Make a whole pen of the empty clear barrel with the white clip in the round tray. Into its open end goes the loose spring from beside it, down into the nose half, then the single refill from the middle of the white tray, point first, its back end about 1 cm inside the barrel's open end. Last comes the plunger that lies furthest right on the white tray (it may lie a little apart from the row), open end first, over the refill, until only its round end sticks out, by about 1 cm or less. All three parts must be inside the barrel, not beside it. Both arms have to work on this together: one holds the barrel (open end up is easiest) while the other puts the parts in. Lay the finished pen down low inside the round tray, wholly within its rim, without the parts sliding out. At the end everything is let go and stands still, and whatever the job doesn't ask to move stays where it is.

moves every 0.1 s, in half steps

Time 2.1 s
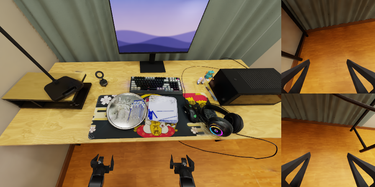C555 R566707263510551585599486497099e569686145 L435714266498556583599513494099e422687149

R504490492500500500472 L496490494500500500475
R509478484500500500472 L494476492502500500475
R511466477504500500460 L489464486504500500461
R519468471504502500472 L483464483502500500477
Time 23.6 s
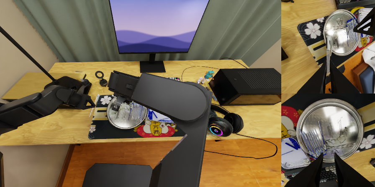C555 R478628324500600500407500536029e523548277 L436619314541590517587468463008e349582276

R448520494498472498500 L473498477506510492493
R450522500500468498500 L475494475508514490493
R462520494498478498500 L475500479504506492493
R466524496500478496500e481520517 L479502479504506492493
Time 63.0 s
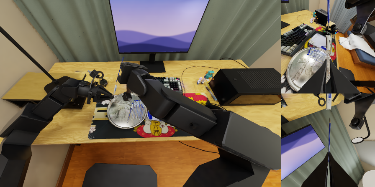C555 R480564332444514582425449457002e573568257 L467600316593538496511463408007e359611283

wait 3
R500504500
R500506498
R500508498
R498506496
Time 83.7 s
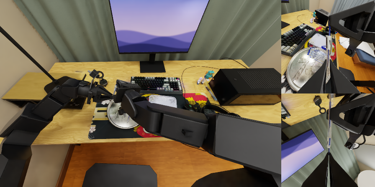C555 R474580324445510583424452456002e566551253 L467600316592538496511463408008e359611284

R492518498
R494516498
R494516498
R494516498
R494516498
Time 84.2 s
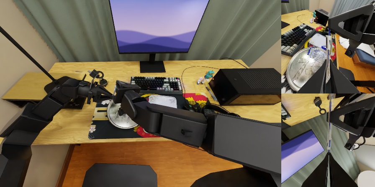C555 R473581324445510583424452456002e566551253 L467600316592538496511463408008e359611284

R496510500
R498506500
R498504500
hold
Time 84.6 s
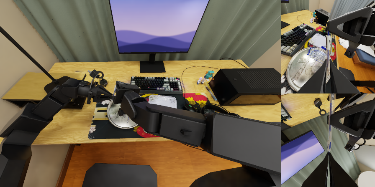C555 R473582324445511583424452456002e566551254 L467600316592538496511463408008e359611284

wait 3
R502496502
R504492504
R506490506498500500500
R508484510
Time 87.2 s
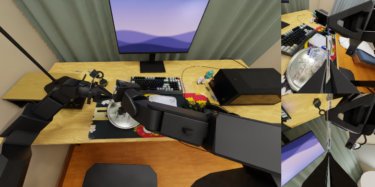C555 R474581325444512582426449457002e566551253 L467600316592538496511463408008e359611284

R500502502
R500504500
R498506500
R498506500
R498508498
R498508498
R498508498
R498508500
R498504500
R498504500
R498504498
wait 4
R498504500
R498506498
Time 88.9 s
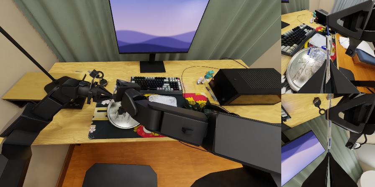C555 R474581325445511583426449457002e566551253 L467600316592538496511463408008e359611284

R500506498
R498504496
R496504496
R498506496
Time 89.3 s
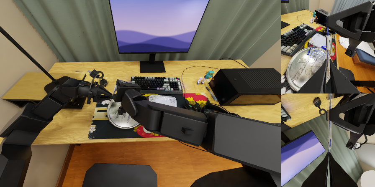C555 R474581325445511583426449457002e566552253 L467600316592538496511463408008e359611284

R498504496
R498502496
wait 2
R500502498
R500502498
R500504498
R498504498
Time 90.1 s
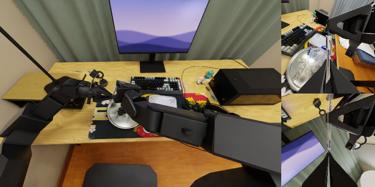C555 R473582325445511583426449457002e566552253 L467600316592538496511463408008e359611284

R498504498
R500504498
R498506498
R498506498
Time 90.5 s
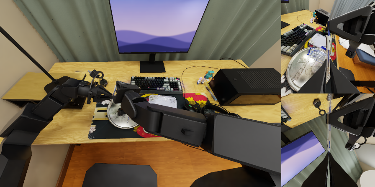C555 R473582324445511583426449457002e566552254 L467600316592538496511463408008e359611284

R498508498
R498506498
R496508498
R496506498
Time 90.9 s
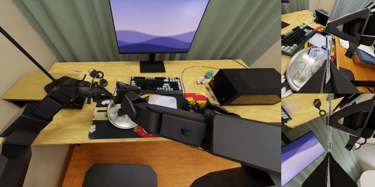C555 R473583324445511583426449457002e566552254 L467600316592538496511463408008e359611284

R496506498
R496504498
R496504498
R496504498
R496502498
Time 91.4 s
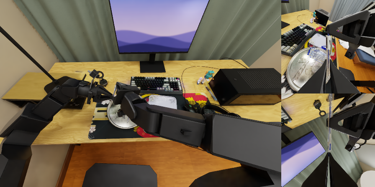C555 R473583324445511583426449457002e566552254 L467600316592538496511463408008e359611284

hold
hold
hold
R500500500500500498517
R500498500500500498517
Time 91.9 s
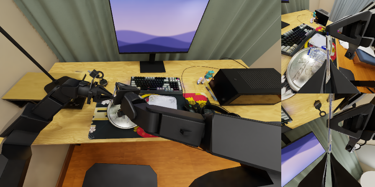C555 R473584324445512583425449457012e566552254 L467600316592538496511463408008e359611284

R500496500500500500511
R502494500
R502494500
R502494502
R502494502
R502494502
R502496502
R502496502
R502496502
hold
R519492479498504502500
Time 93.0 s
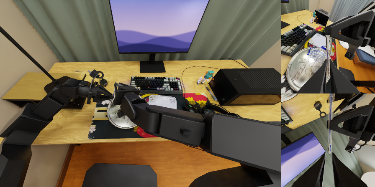C555 R473585324445513583425448459018e566552254 L467600316592538496511463408008e359611284

R538484456494508504500
R530480459
R528480461496512510500
R532494459487522515500
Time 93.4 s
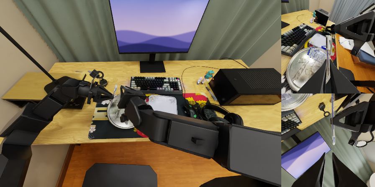C555 R481584318454517587425441471018e571552248 L467600316592538496511463408008e359611284

R528490453487524517500
R532486462487526519500
R527494473485526517500
R529496477485526517500
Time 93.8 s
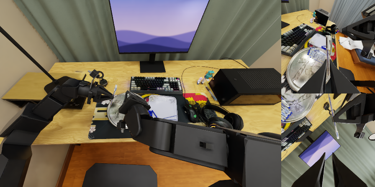C555 R488585311470524592430429495018e572551244 L467600316592538496511463408008e359611284

R531498483487526517500e508502492
R531502487485528519500e508504494
R532506491483528519500
R532512497483528517500
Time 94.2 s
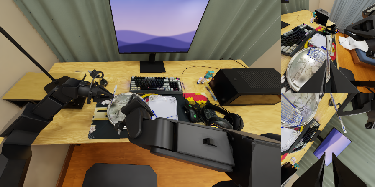C555 R493586308485533593440422518018e573550243 L467600316592538496511463408008e359611284

R534514500483530519500
R536514506483532519500
R538516508483532519500
R539518510483532519500
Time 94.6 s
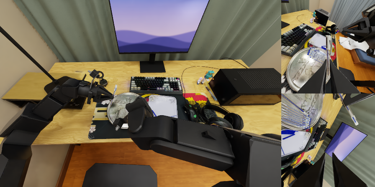C555 R499590308499544590457419539018e573550243 L467600316592538496511463408008e359611284

R539524510481532519500
R537526510481532519500
R537532512479534519500
R537538512477534519500e494492502
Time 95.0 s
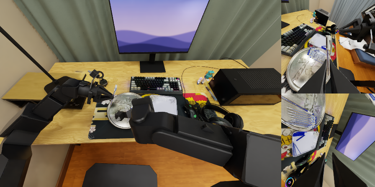C555 R505595309511557582479421557018e573551244 L467600316592538496511463408008e359611284

R535540514479532519500e492486500
R535534512481532515500
R529524511483532517500
R527528513481532517500
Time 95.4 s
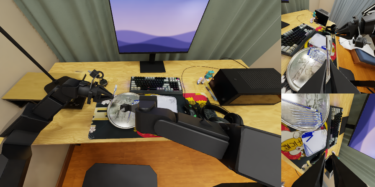C555 R511601310519569570503429570018e572550244 L467600316592538496511463408008e359611284

R527538513479530519500e488492509
R527546513479532519500e488492511
R529540511479532515500
R521530511483530517500
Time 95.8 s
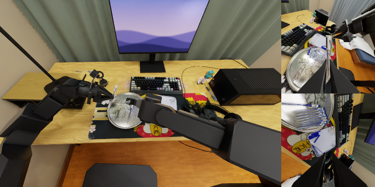C555 R515609311522581554528442576018e571551246 L467600316592538496511463408008e359611284

R521538513481532517500
R520550507477532517500
R520548509479532517500
R520546507479530517500
